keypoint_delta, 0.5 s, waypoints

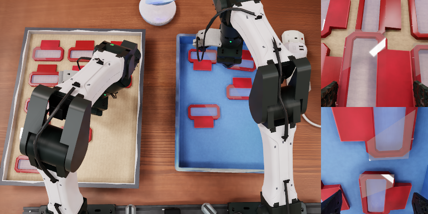R 198 837 427, 14 99 -2, 13 0 99, 68. L -228 810 281, -68 73 -4, -1 4 100, 70. Camera 888, -1 95 30, 100 1 0

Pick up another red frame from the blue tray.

R505524500500498500500500491 L502521500498498484498499515
